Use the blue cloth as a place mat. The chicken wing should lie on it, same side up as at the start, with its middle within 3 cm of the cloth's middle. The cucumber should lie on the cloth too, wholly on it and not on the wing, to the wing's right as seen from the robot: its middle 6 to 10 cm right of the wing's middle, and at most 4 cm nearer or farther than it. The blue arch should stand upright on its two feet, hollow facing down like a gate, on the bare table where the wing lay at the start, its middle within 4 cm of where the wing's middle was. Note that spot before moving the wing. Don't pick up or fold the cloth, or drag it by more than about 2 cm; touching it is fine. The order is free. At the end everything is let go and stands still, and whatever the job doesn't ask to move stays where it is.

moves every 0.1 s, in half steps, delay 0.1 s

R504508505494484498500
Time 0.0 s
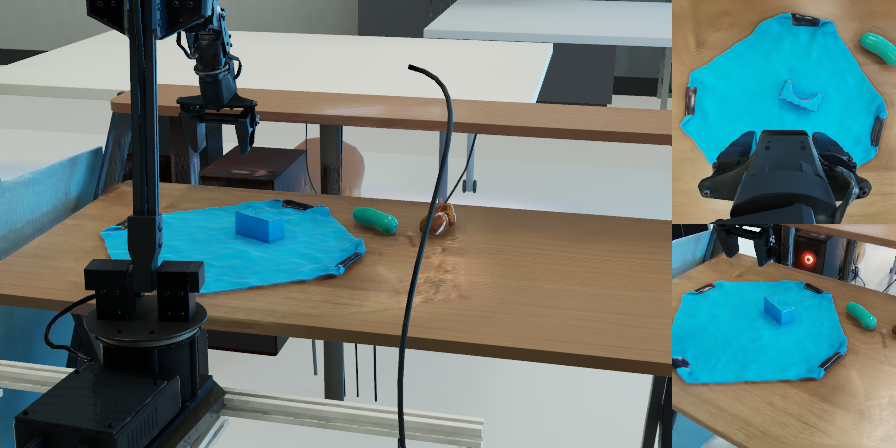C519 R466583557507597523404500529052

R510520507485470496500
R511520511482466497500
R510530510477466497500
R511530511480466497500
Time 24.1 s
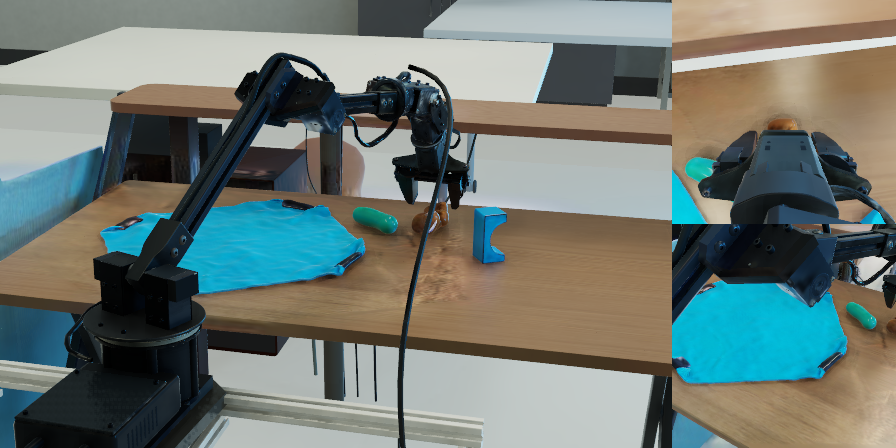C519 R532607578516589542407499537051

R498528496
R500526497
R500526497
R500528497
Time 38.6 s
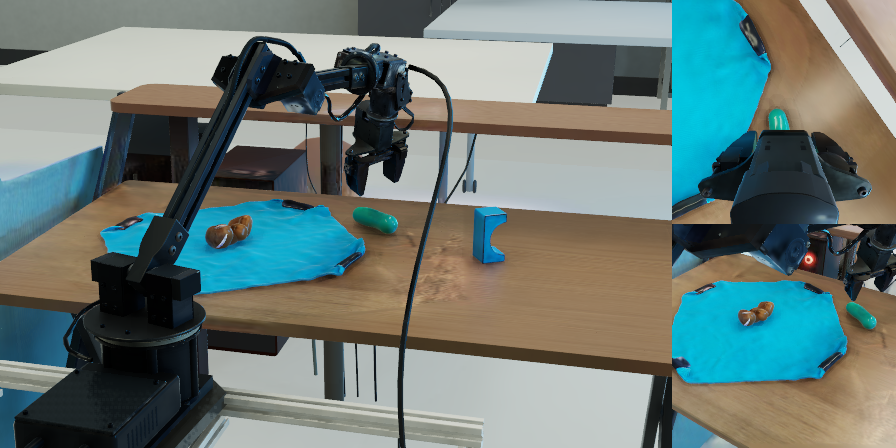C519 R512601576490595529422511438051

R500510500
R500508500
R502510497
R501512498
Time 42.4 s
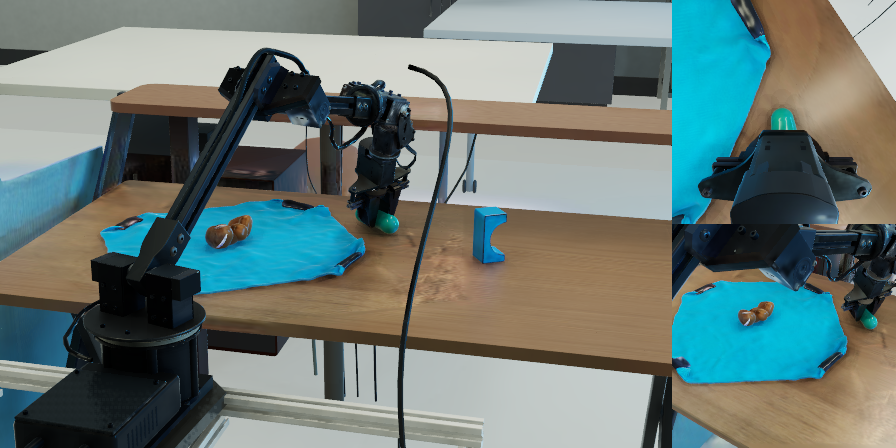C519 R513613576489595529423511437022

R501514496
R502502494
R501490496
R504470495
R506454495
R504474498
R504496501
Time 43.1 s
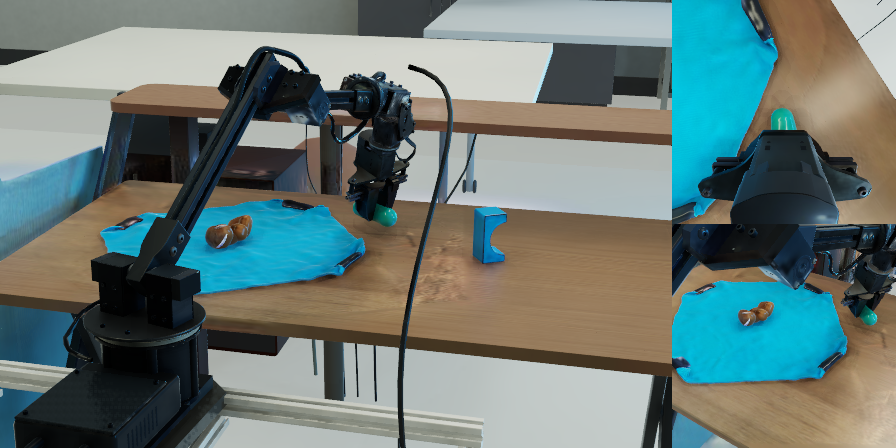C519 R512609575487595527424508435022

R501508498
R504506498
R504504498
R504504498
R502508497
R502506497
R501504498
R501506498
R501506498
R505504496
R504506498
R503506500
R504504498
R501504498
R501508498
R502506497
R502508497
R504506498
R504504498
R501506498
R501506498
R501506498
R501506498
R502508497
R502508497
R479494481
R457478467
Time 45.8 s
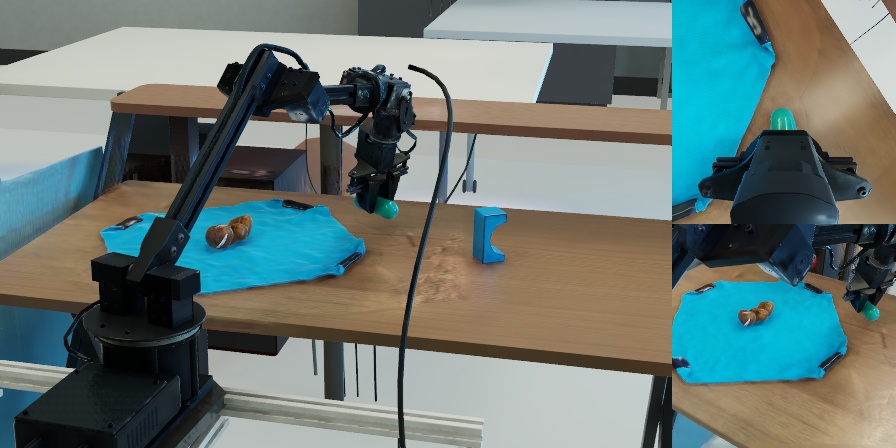C519 R512608575488595527424509436022

R463474476
R460476480501514498490
R442488471500526500490
R445490473500518500490
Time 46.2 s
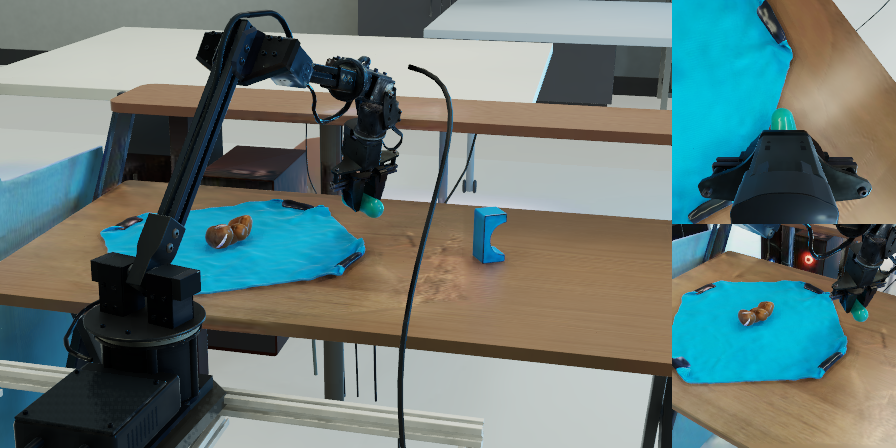C519 R506605568490595528417508445022

R445486476502516497490
R442492468502524497490
R450496469498516499490
R448504473498516499490
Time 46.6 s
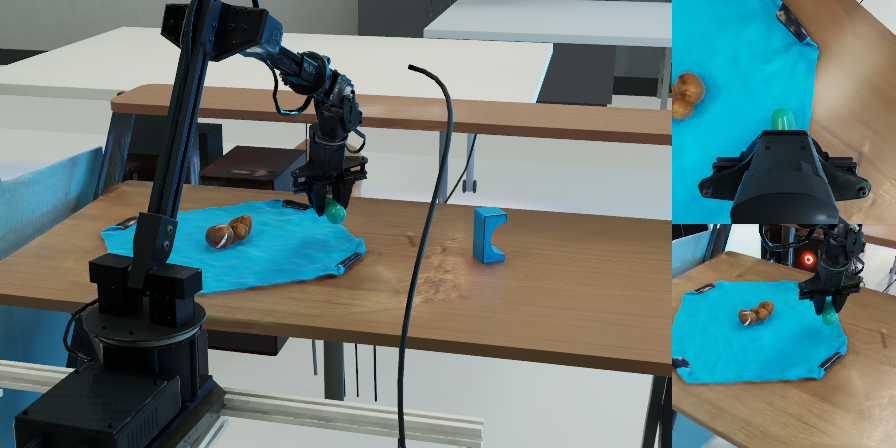C519 R496604562494595530409507460022

R443518469501526498490
R454516475501516498490
R470526487500504497490
R486540495501506498490
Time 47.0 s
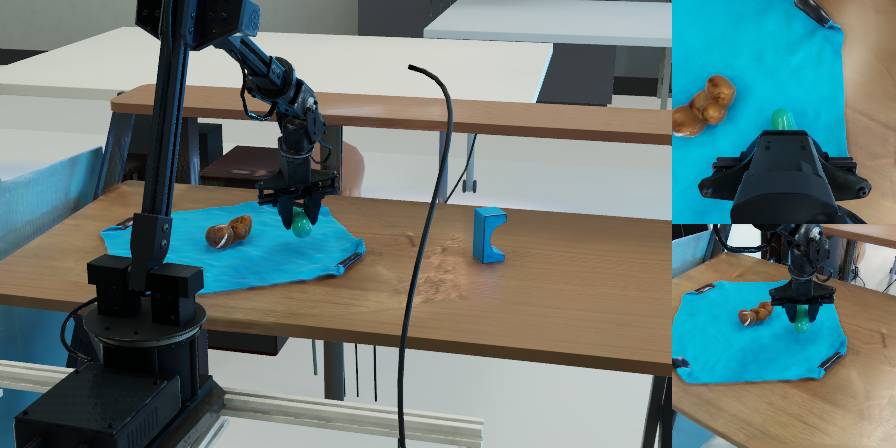C519 R488607558499595531404507474022

R489540491
R488532493
R488522496497498500532
R491512498497498500532
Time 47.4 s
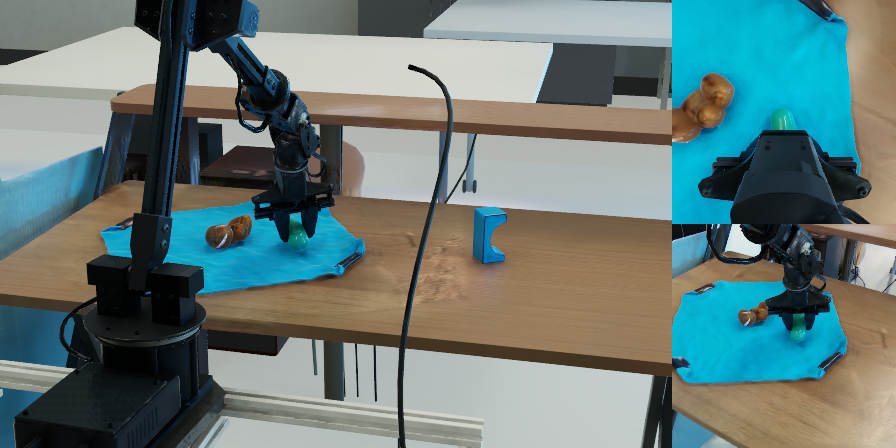C519 R487611557501594533403509477026

R494510498497498500523
R494508498497498500506
R494508498
R494508498
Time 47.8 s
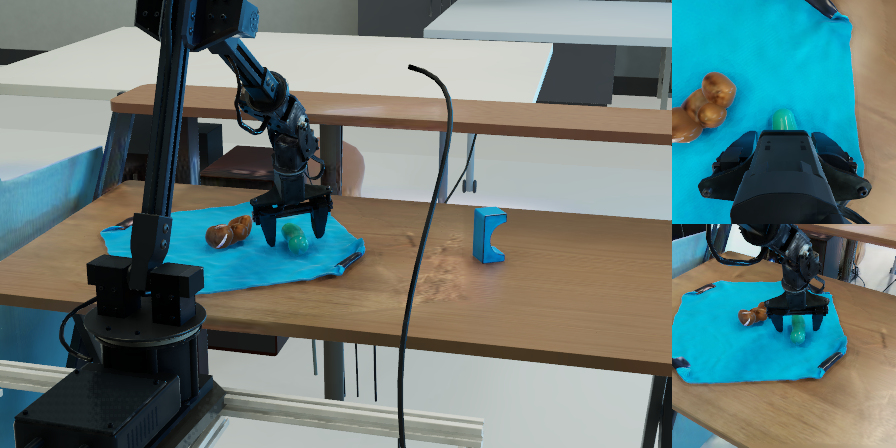C519 R487612557501595533403509476051

R494508498
R494492498
R496476499
R494448501
R493426502
R498448506
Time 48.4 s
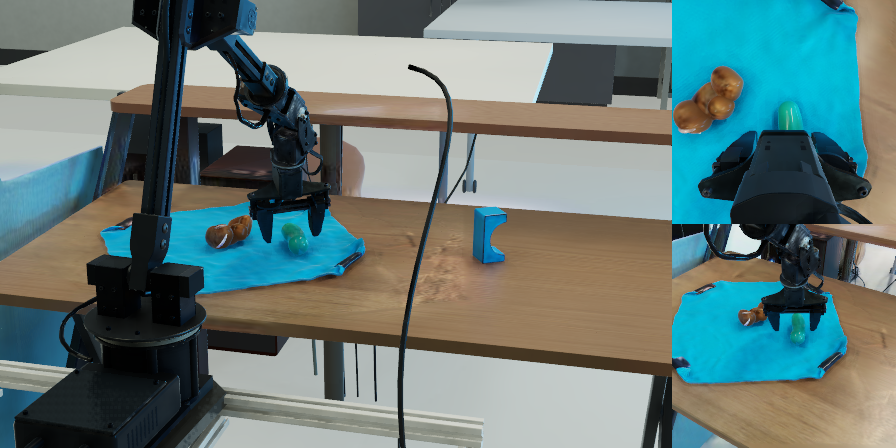C519 R486608555499596528403506477051

R499484504
hold
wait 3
R521498496504514498500
R543492493507530498500
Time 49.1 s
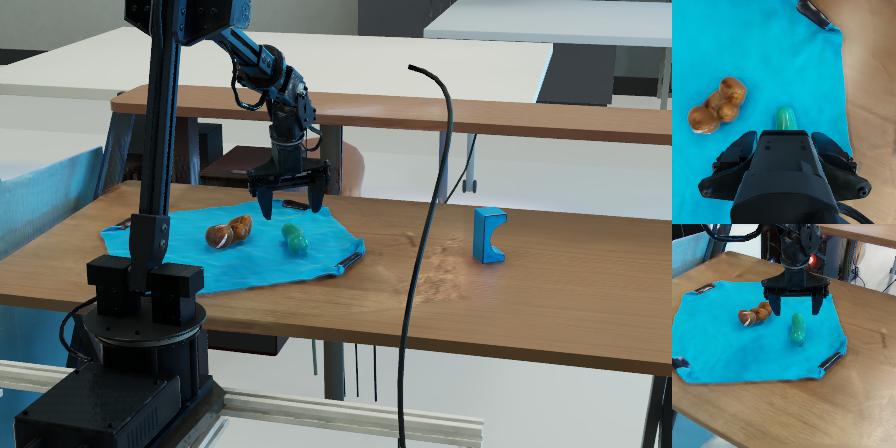C519 R486603556500595531403507478051

R554488491510538497500
R563486490511540496500
R565486487511540496500
R563488487510540497500
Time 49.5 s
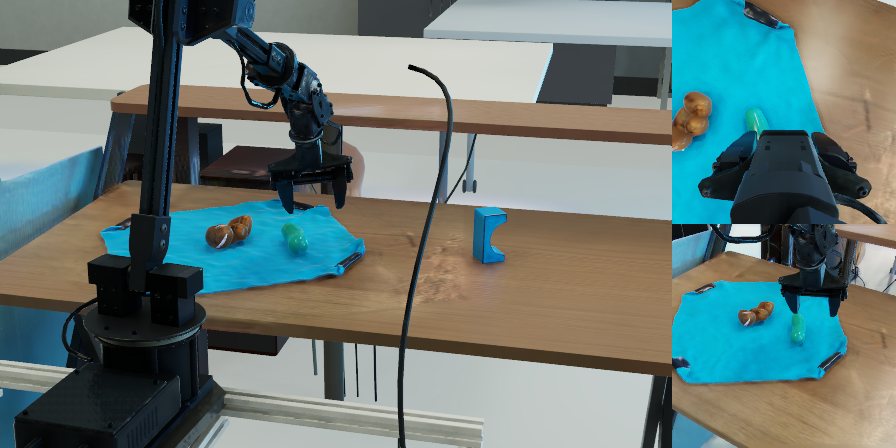C519 R495601556509593535400509502051

R563488487510540497500
R564486489509540494500
R564486489511540496500
R564486489511538496500
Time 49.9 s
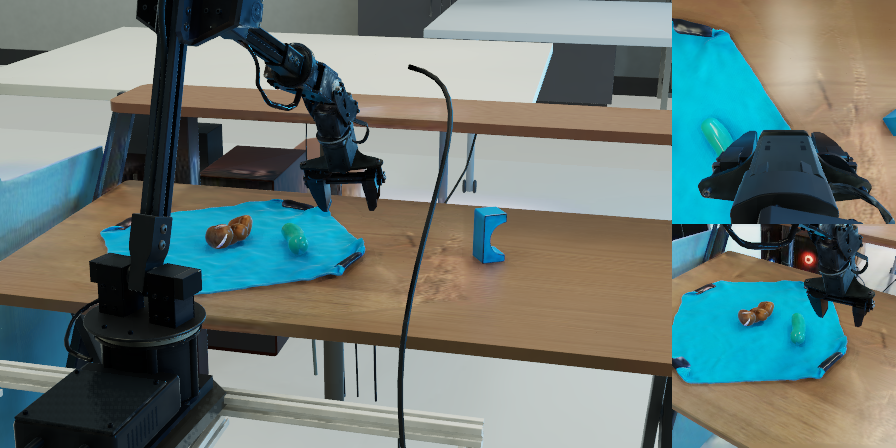C519 R505600553521591536405510530051

R564486489511540496500
R564488489511540496500
R564488489510538497500
R564492489510538497500
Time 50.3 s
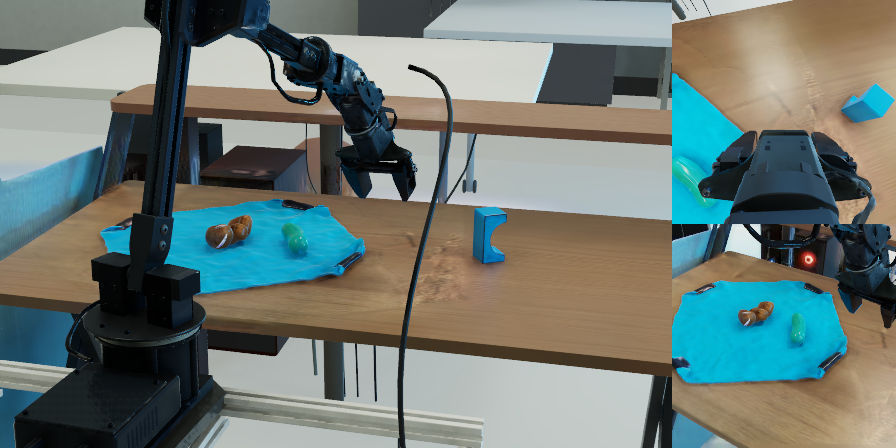C519 R517596552533587536417508556051

R565496487507540498500
R563496487507540498500
R563496487508540499500
R561498483508538499500
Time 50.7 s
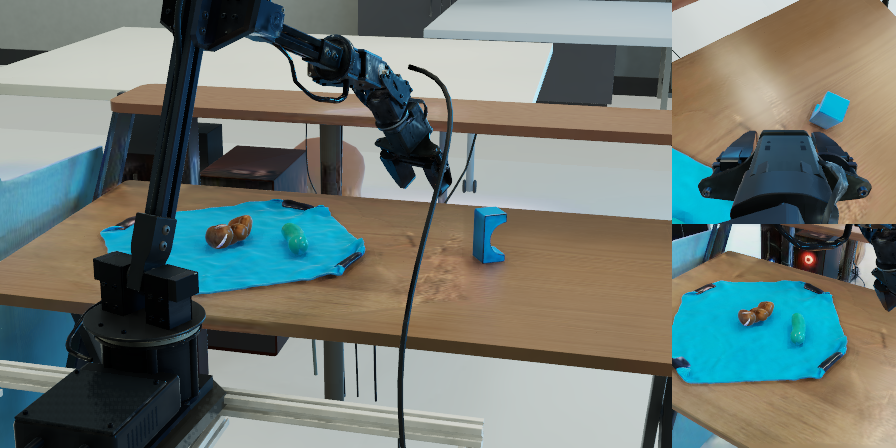C519 R528593551544584532436504576051

R561498483507536498500
R552502485504532498500
R541504489503526500500
R531508489503522500500
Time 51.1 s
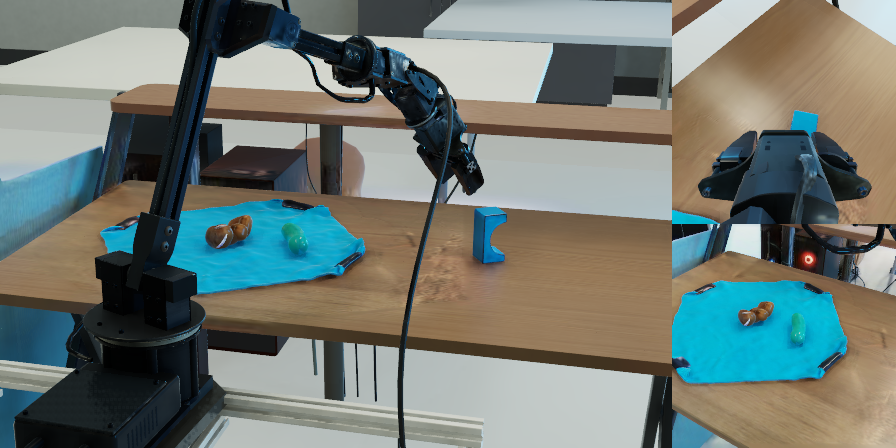C519 R538592549552582526455500589051

R530510488503518500500
R524512488502514501500
R524512488502514501500
R520510490501514498500
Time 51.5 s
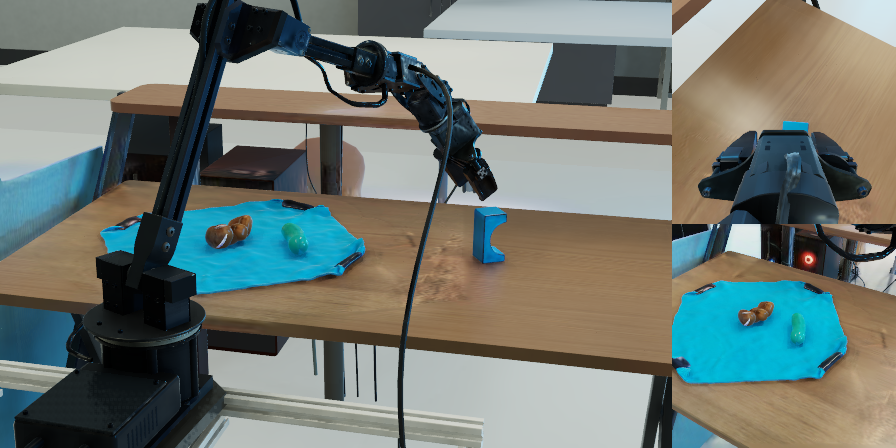C519 R543593548554581522465498594051

R520510490501514498500
R513508493500508500500
R506504495
R501502498
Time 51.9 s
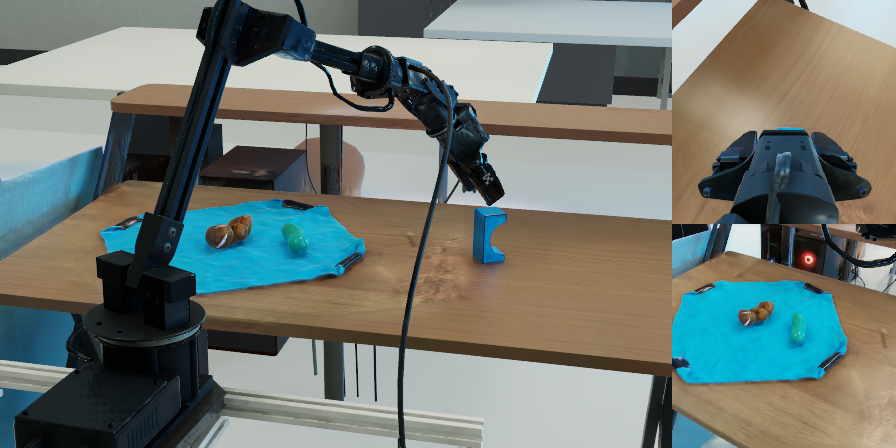C519 R545594548556580520470497595051

hold
hold
hold
hold
hold
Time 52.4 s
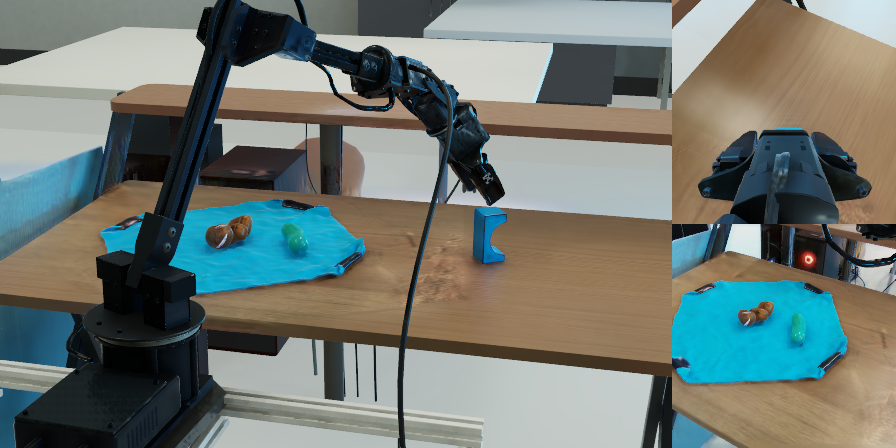C519 R545594548556580519471497596051

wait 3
R504524498
R506550495
R504556495
R501552496
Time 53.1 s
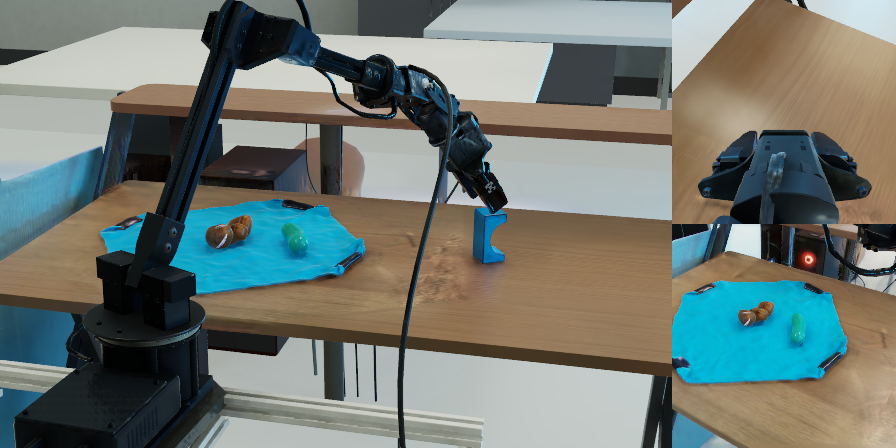C519 R546598548557580520472497596051

R499540494
R499532494
R499518494500500503462
R500508497500500503462
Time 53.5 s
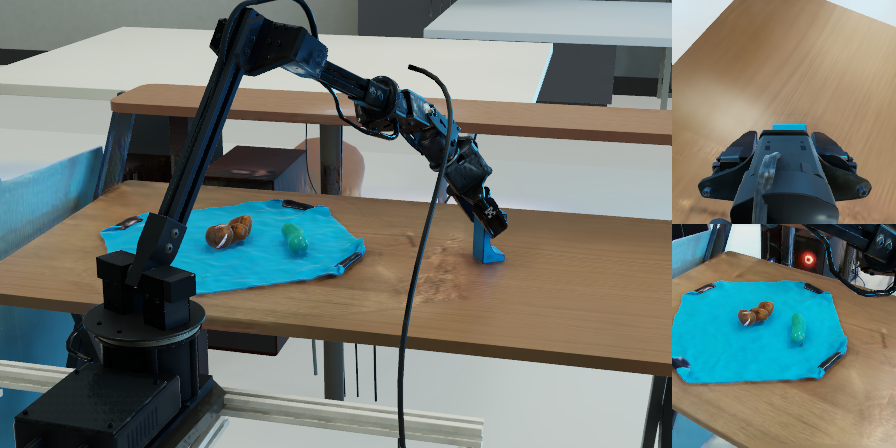C519 R546605548557580519472497596045

R500506497500500500475
R500504497500500500483
R500504497500500503483
R501504496502500501483
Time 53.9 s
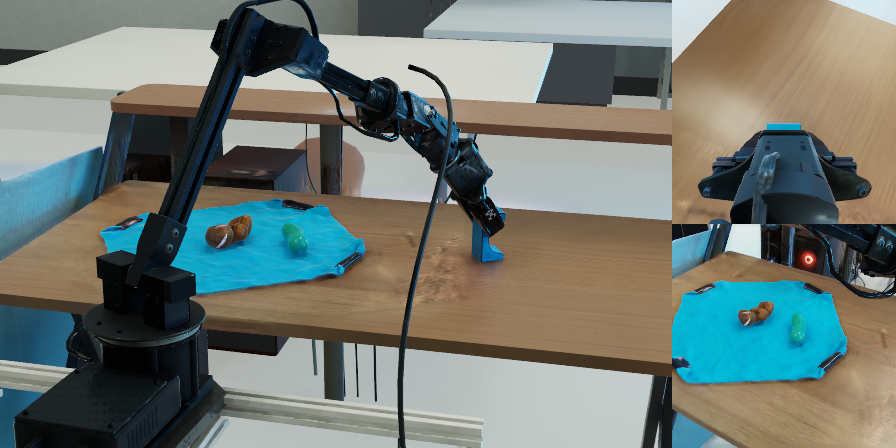C519 R546605548557580519472497596031

R500494497
R500480497
R501460496
R504446495
R502462497
R500482503
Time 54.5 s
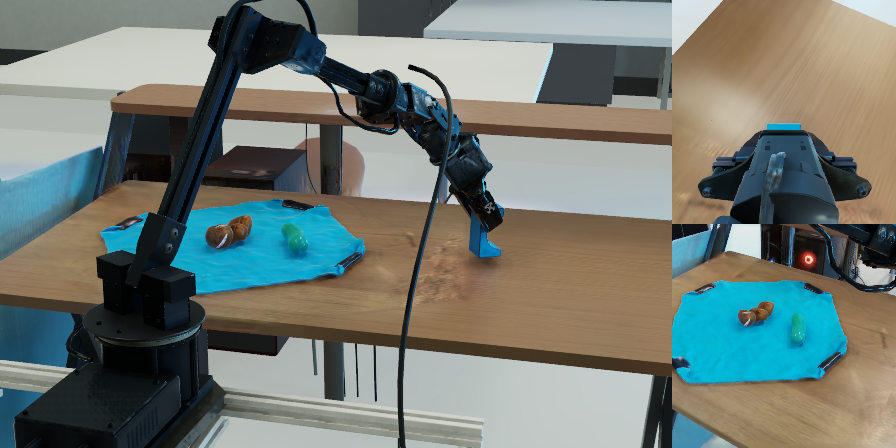C519 R546602547555582517472499596031

R498494503
R499494502
R499496502
R499494502
R499494502
R499494502
R499496502
R499494502
R499492502
R499494502
R499494502
R499494502
R499494502
R500494500
R499494502
R499494502
R499494502
R499494502
R499494502
R497496500
R499494502
R499494502
R499494502
R499494502
R499494502
R496488505507508510490
R493484510515518524490
R494486518518522526490
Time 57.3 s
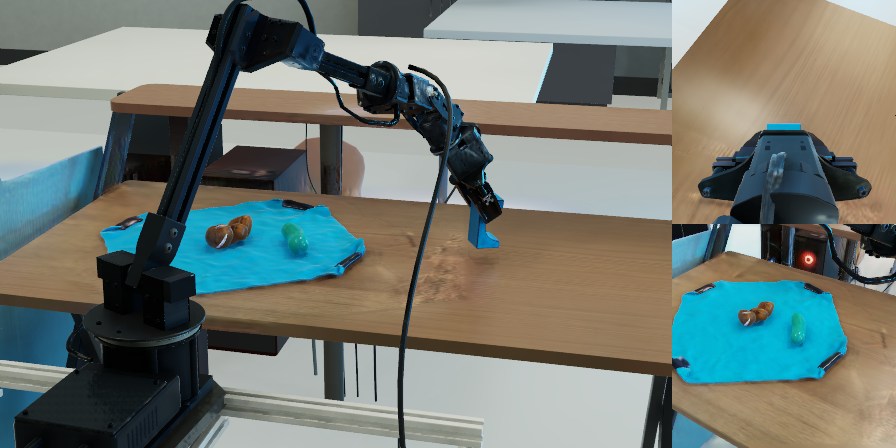C519 R545599547551584517478494597031

R497490518518520526490
R494500518517522528490
R494504518517522528490
R494504521518524526490
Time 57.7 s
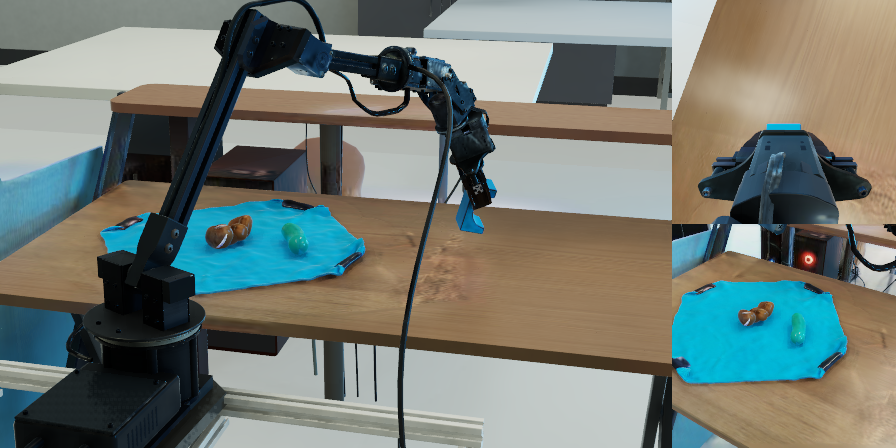C519 R543597551537590521495480598030

R494504518517524528490
R493504520518522529490
R495504519518524526490
R495506516517524528490
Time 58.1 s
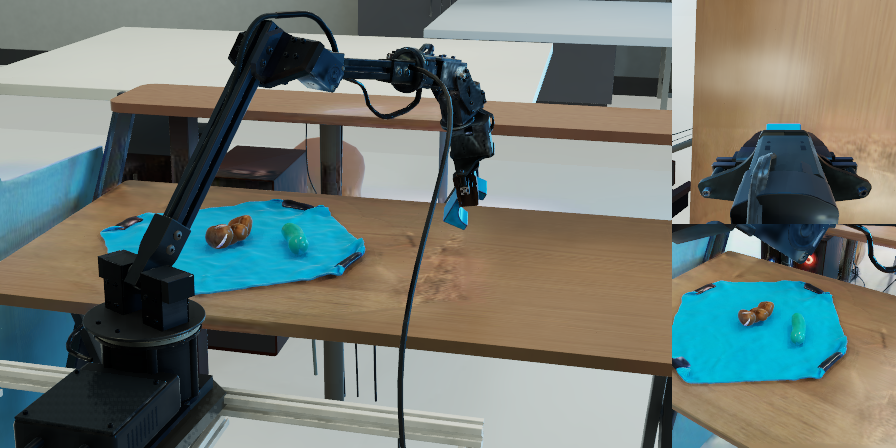C519 R541598556522594527516469594030

R491506518518522529490
R494506518517524528490
R494506518517524528490
R493504520518522529490
